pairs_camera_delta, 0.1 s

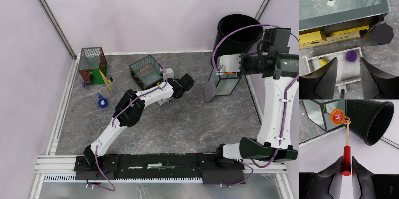R 376 -146 712, -10 -22 97, -7 -97 -22, 14. L 103 -57 1075, -23 -30 93, 93 -36 12, 37. Camera 949, -4 -50 -86

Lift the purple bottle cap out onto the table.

R: position x=-1 y=-6 z=-16 rotation rx=+3.5 ry=+0.4 rz=-0.4 grip=-14 | L: position x=+0 y=-2 z=+0 rotation rx=+0.6 ry=-0.2 rz=-0.2 grip=+1
